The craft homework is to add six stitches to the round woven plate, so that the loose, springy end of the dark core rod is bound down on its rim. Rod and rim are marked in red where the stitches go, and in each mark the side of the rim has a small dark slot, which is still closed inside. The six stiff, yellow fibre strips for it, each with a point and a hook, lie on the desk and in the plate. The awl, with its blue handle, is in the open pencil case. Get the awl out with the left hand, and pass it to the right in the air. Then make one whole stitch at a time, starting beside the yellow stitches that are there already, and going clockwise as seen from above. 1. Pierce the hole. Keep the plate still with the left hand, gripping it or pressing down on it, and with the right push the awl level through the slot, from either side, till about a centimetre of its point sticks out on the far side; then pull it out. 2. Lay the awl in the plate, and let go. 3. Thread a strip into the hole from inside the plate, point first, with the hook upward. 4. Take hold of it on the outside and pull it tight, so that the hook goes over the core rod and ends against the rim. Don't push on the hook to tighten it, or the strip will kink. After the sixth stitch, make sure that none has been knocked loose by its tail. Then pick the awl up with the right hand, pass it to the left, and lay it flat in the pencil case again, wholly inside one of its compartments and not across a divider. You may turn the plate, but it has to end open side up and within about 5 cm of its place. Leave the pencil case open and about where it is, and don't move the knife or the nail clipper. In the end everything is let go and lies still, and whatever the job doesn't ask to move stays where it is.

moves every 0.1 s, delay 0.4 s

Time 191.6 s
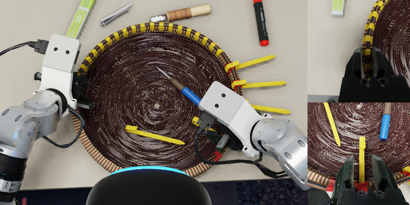C569 R520706319445576534552499585025e571670267 L461708345520567571596499474014e435681274

R516490493510498510500
R516491498509499507500
R513494499507500504500
R510498498505500503500
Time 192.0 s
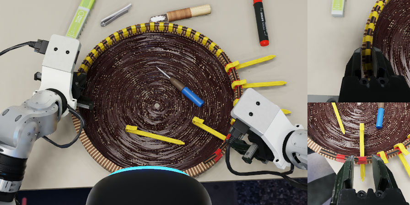C569 R529699312439570536554503584025e576665256 L461708345520567571596499474014e435681274

R508501498504500502500
R508503498503500502500
R507504498502500502500
R507505497
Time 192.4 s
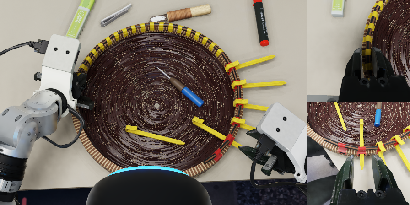C569 R534697309433562541553501585025e577664246 L461708345520567571596499474014e435681274

R507505497501500502500
R505504497
R503502499
R502501499
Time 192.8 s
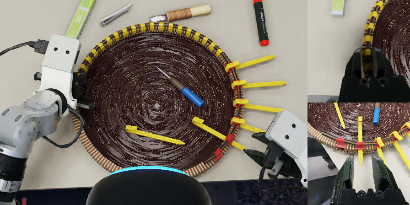C569 R536698309431559543553500585025e576665243 L461708345520567571596499474014e435681274

hold
hold
hold
hold
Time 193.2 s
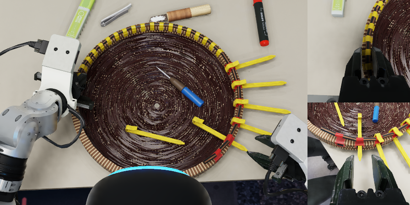C569 R537700308431558543553500585025e576666242 L461708345520567571596499474014e435681274

hold
R497505500
R494511501
R489519504501500500500
